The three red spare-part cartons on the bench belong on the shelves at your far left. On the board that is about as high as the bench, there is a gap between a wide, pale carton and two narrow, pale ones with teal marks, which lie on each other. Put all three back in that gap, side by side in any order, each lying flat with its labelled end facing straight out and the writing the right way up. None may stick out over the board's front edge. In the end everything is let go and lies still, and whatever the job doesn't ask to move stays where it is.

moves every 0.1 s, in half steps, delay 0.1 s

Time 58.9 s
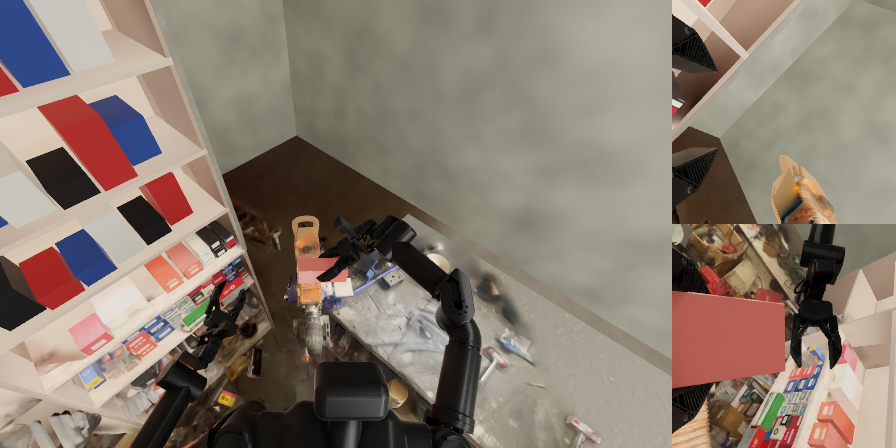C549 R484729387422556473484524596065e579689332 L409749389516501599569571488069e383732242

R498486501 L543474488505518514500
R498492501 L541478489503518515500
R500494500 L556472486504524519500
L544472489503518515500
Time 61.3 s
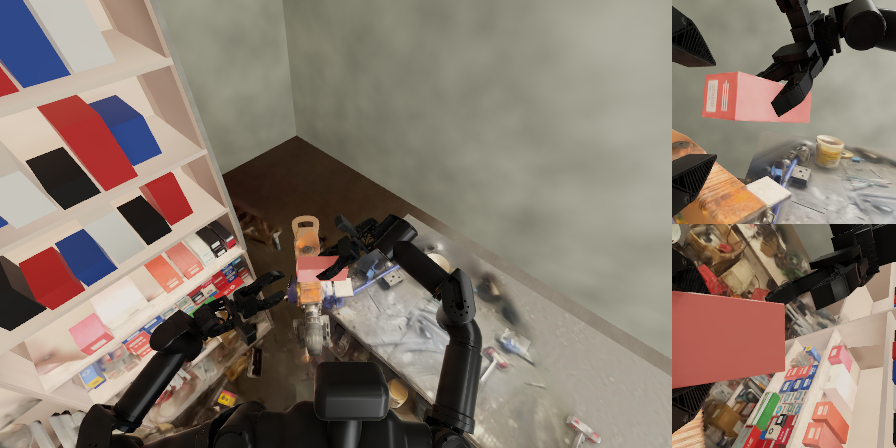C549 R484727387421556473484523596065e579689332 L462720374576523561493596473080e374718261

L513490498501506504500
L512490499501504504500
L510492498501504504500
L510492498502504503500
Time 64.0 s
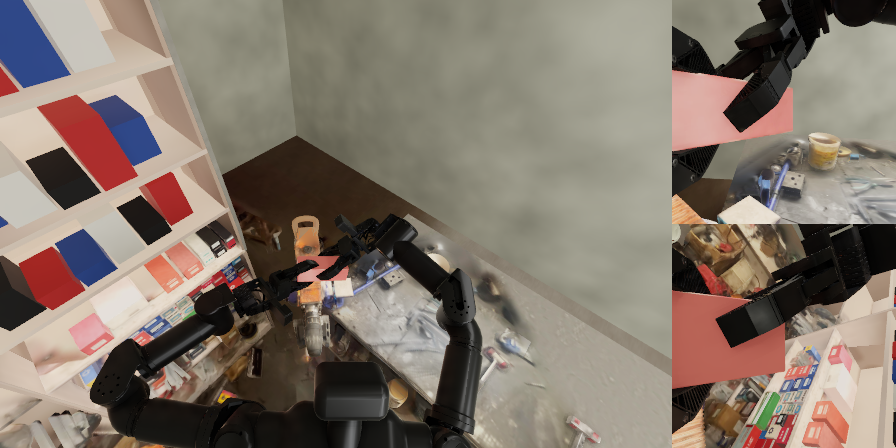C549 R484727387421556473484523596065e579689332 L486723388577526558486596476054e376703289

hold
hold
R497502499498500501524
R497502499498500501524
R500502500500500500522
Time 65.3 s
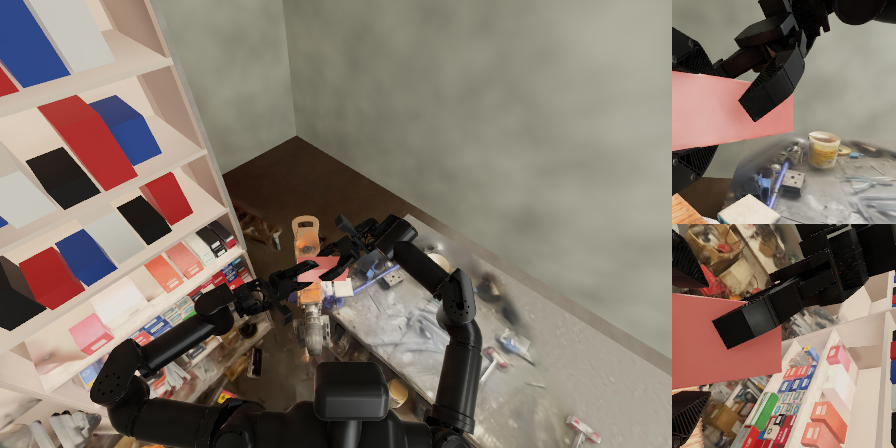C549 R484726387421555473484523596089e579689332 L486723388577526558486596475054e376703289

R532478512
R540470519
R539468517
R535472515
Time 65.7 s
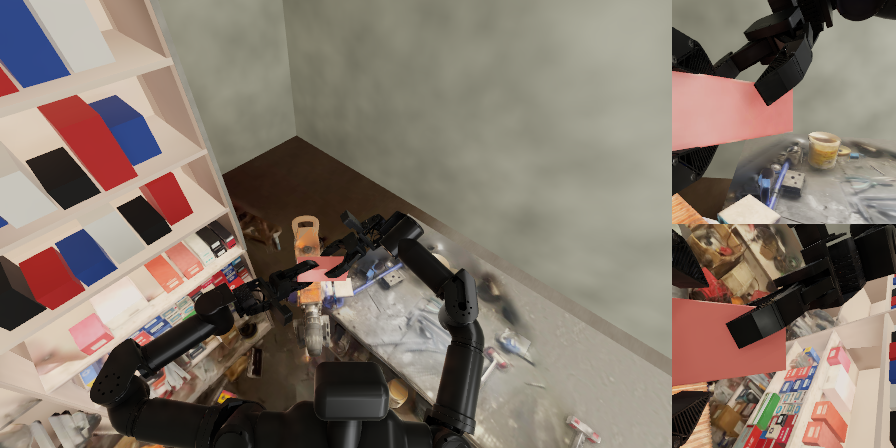C549 R489723388421555472483524596089e580688331 L486723388577526558486596475053e376703289

R532474514
R529476514
R529476514
R521482510 L473512499499490491490
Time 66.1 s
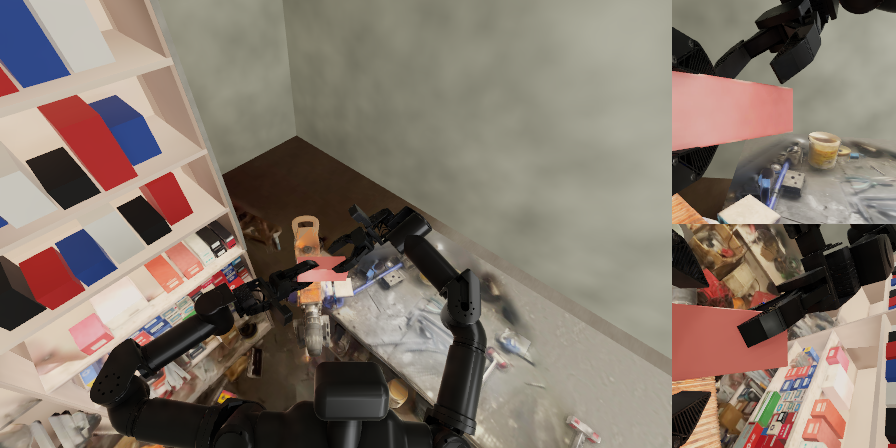C549 R496719391421555472483524596089e581686331 L486723388577526558486596475053e375703288

R515488507 L446524499496480483490
R508492504 L443534498491480484490
R509490506 L443534495493480483490
R511490505 L438534494496478481490
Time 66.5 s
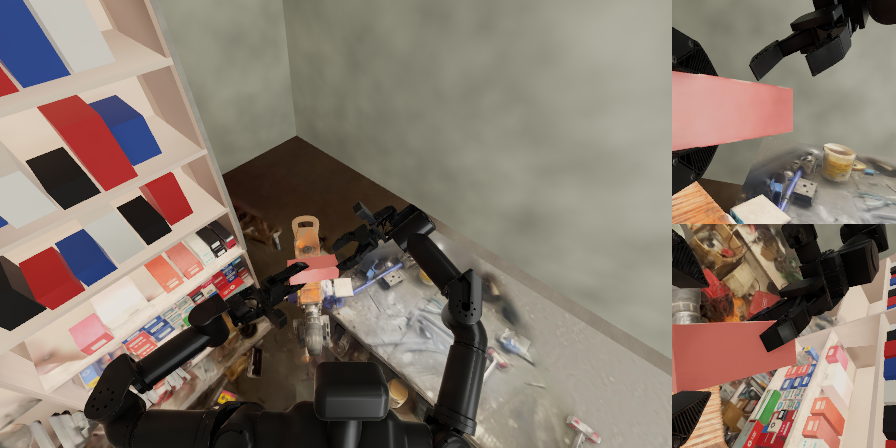C549 R498717392421555473484524596089e581685331 L477726388572519566499596473053e374708280

R508492504 L443536495494480485490
R508492504 L445536494493480483490
R511490505 L442534494494478480490
R509490506 L448534495494482485490
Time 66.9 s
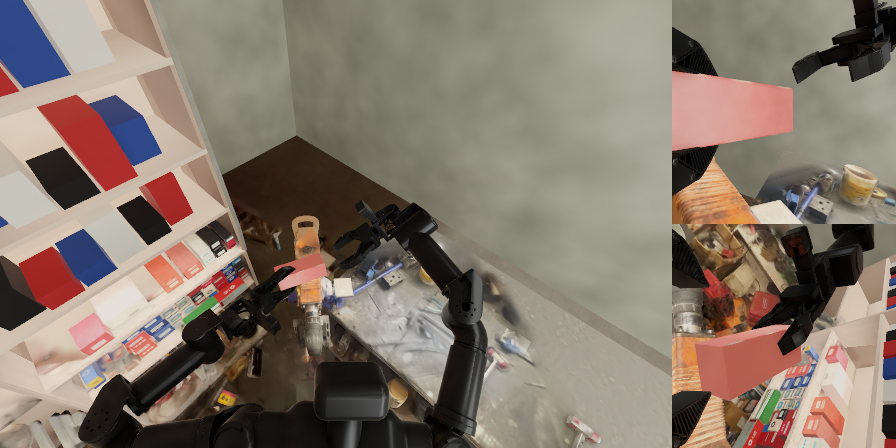C549 R500716392421555473484524596089e581685331 L465730388564512576515595473053e373714270

R508490504 L447534493494482485490
R508490504 L443534491495478482490
R508492504 L449534494493480483490e510528454
R508492504 L451534493493482483490e512528458
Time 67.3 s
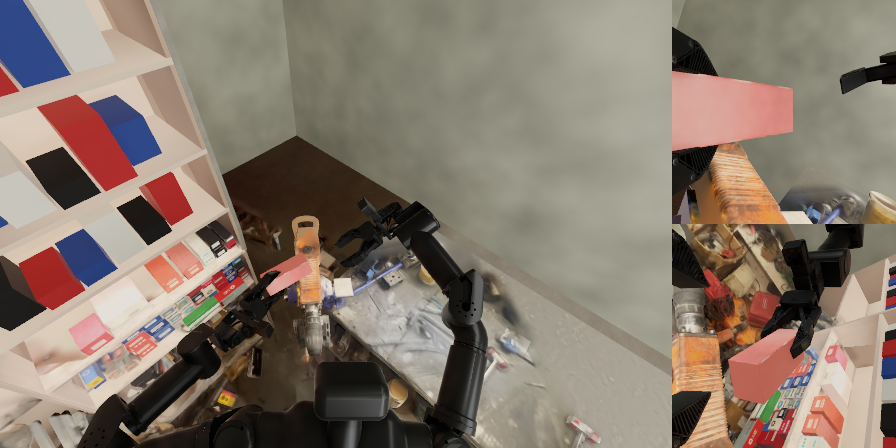C549 R502714393421555473484524596089e581685330 L453736388552507585530592474053e374718260

R508492504 L442528494496480481490
R507492503 L451526495496482483490
R502494503 L449532494496482483490
R501496502 L444532493495480482490
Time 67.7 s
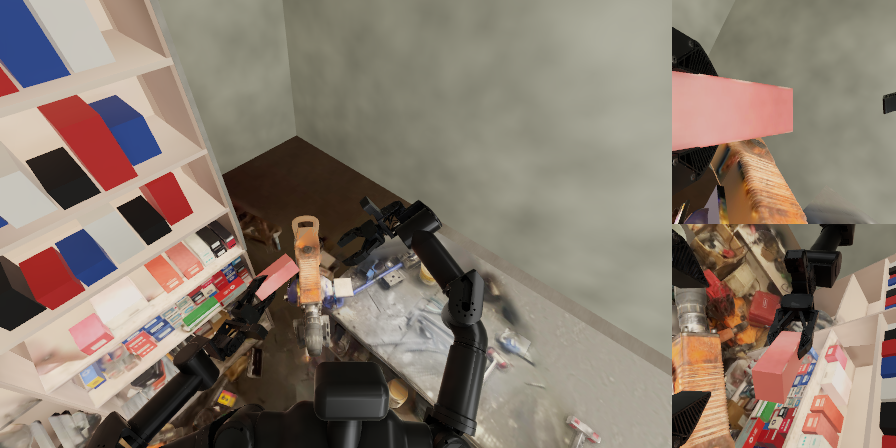C549 R503713394421555473484524596089e581684330 L442740387541503591545587477053e377723253

L449532494493482483490
L451530493496482483490
L445532494496480481490
L452530494496482483490
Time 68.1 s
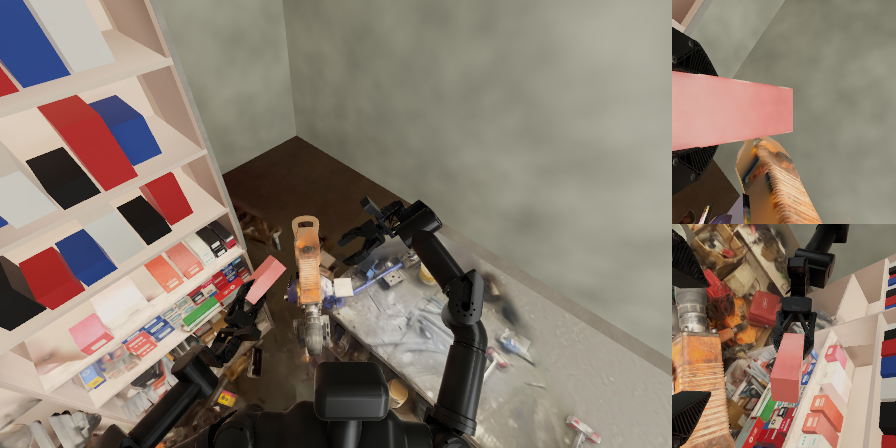C549 R504713394421555473484523596089e581684330 L430746387527501596558580483053e379725248

L455526495496484483490e517528476
L448528495496480481490e521532474
L451526495497482482490
L453524496497482482490
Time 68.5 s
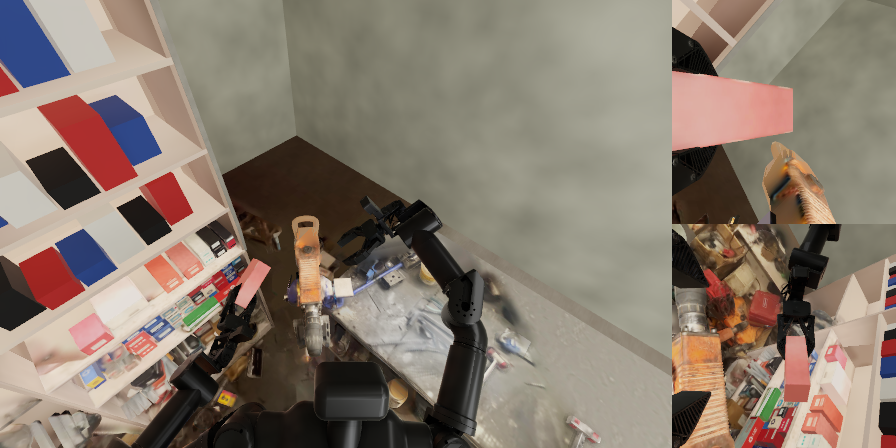C549 R504713394421555473484523596089e581684330 L418752386513501599569572490053e382730243

L446526496496480481490
L453524496497484485490
L453524496497484485490
L449526496498480480490
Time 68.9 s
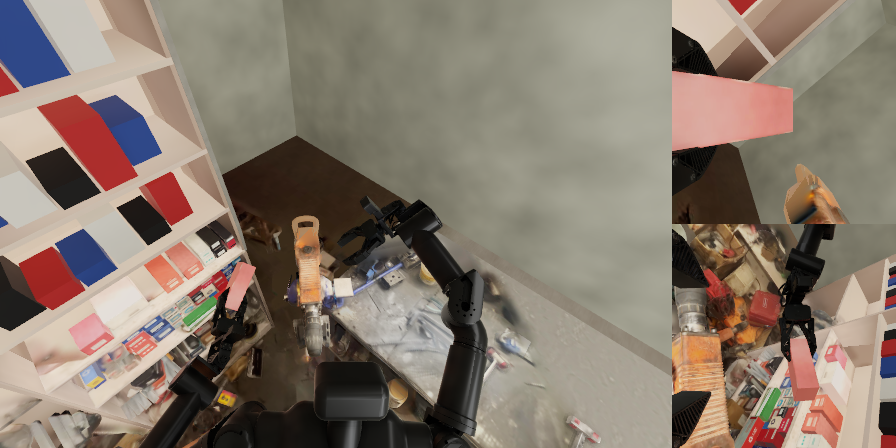C549 R504713394421555473484523596089e581684330 L407756385499503600578563499053e384734240

L454522497497482482490e521530488
L456522496496484483490e522532490
L447522498499480481490
L454522497499482484490
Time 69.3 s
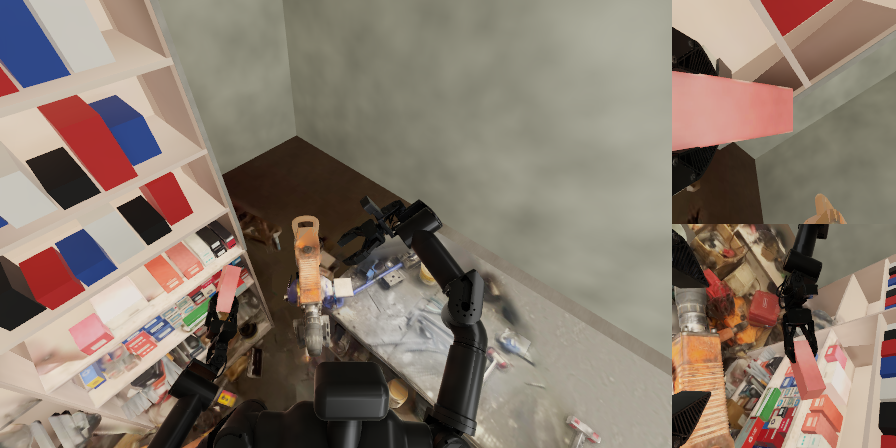C549 R504713394421555473484523596089e581684330 L395762385485506599585552509053e388739238

L456522499499484484490
L450522498499482481490
L453522499499482484490
L457520501499484484490
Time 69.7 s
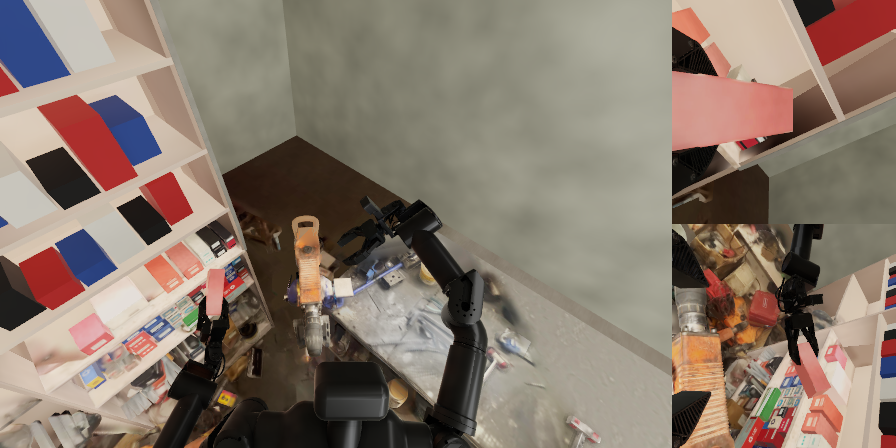C549 R504713394421555473484523596089e581684330 L383767384472511595588542522053e391743238

L450520501499482481490
L454518500499482484490e519532506
L452516501499482484490e521534510
L448516502499480481490
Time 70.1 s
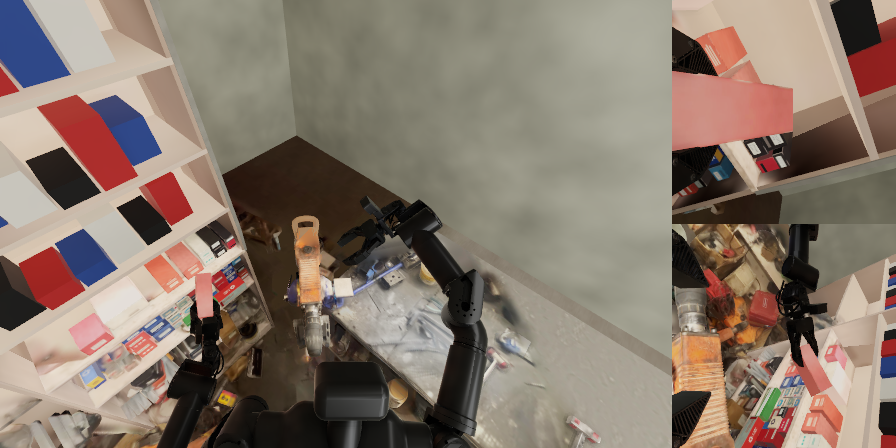C549 R504713394421555473484523596089e581684330 L373773383460518590589532533053e394748240

L452512501500482486490
L453510503500484486490
L445516504500482483490
L451512503500482486490
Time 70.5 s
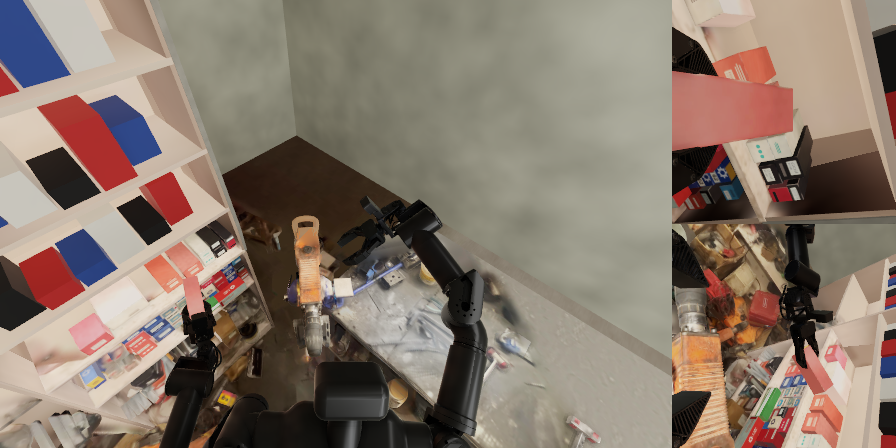C549 R504713394421555473484523596089e581684330 L361778382450525583586522545053e396753243

L452512504500482486490
L446516506500480483490
L450512505501484484490e514526531
L453510506501484484490e514526534
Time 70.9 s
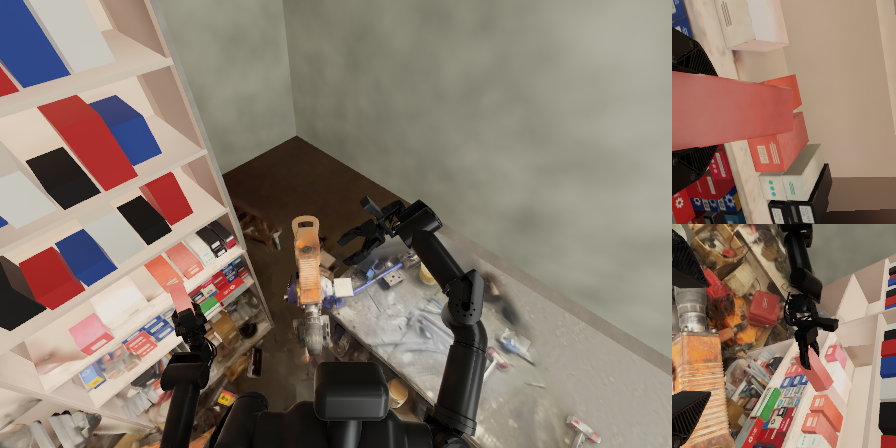C549 R504713394421555473484523596089e581684330 L350784381442534574581514557053e397757248

L450512505501482484490
L452510504501484487490
L477500509502492492490
L481498508501494494490
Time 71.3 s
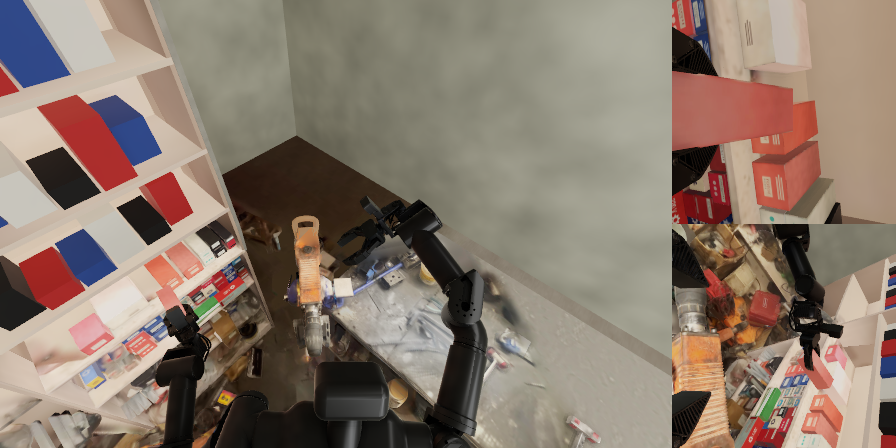C549 R504713394421555473484523596089e581684330 L340788380437541566574506567053e399760254

L478500508501494494490
L476500507501492494490
L481498508501494494490
L487496509502498496490
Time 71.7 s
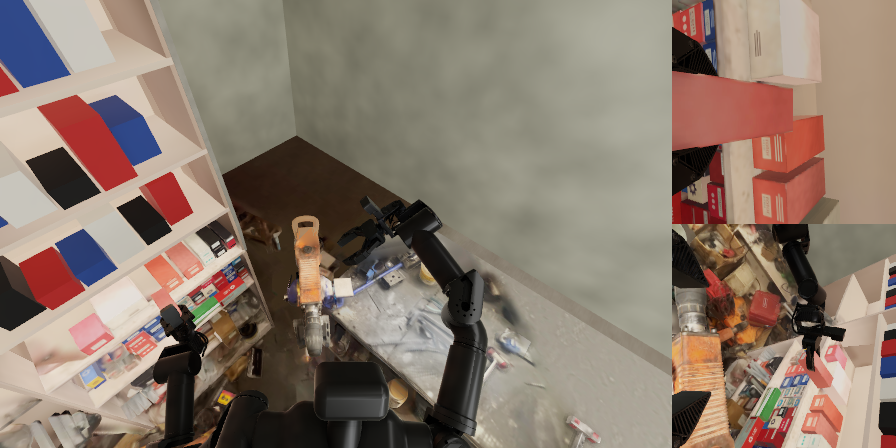C549 R504713394421555473484523596089e581684330 L335790380435545561570503572053e399761258

L488494508503498498490
L491494508502498499490
L494494509502498499490
L494496509501500497490
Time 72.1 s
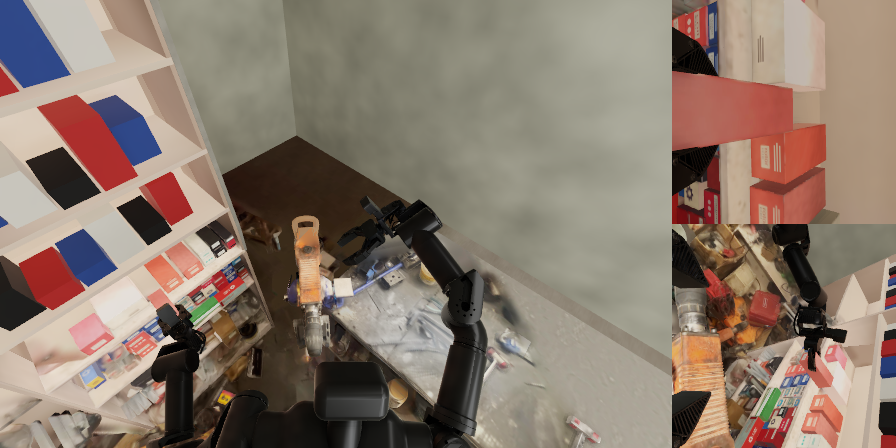C549 R504713394421555473484523596089e581684330 L333791380434546559567501574053e399761260

L494496509501500497490
L495492506
L498490508
L503492508
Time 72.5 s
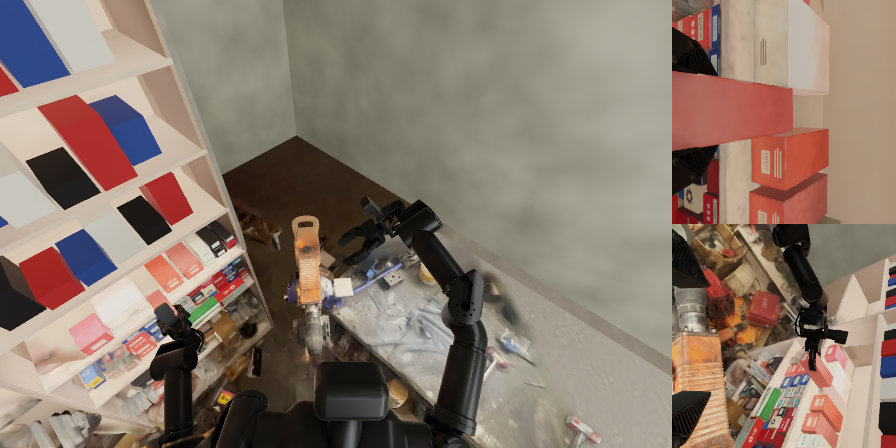C549 R504713394421555473484523596089e581684330 L331792380434548558566501575053e399761262

L503492508
L503492508
L503492508
L502492506
L503496505
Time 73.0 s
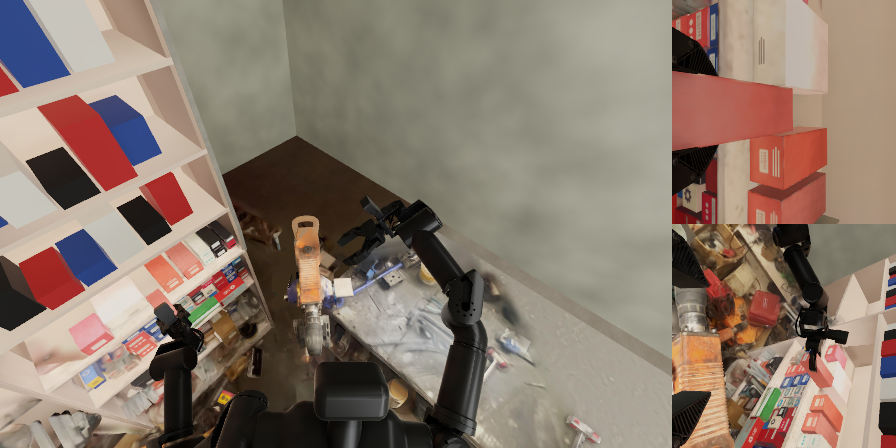C549 R504713394421555473484523596089e581684330 L331791380434548558566500575053e399761262

L502498503
hold
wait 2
L481508518
L461514535
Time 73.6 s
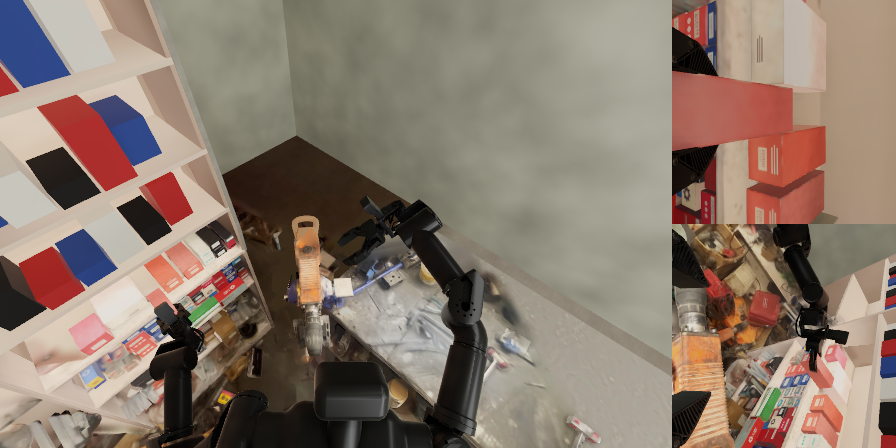C549 R504713394421555473484523596089e581684330 L331791381434547559567500574053e398761263

L447516546
L445514550
L458508541
L460508540
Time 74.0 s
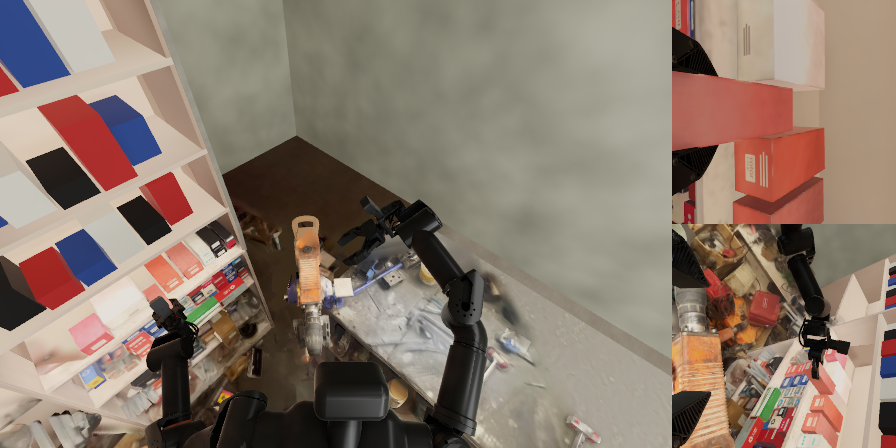C549 R504713394421555473484523596089e581684330 L322795389435547559567501574053e395758273

L453512547
L457510540e502488562
L465508534e505490557
L470514533
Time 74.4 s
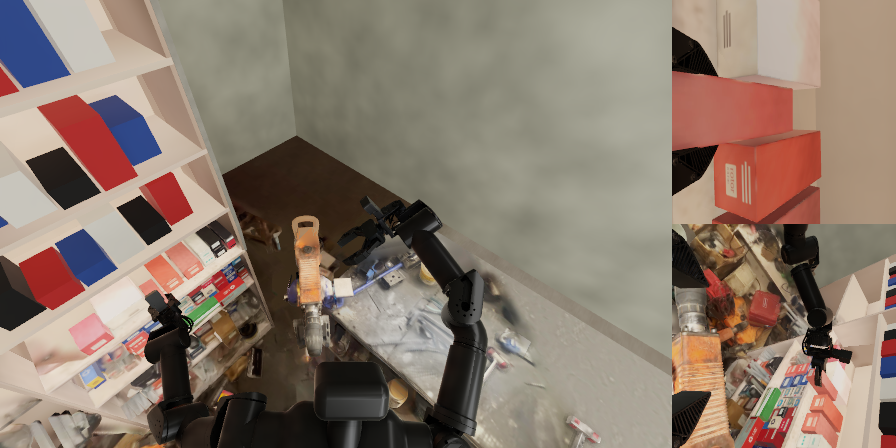C549 R504713394421555473484523596089e581684330 L313798396434547559567502574053e395756283

L479520526
L482510520
L490502514503498501520
L496500505502498499520
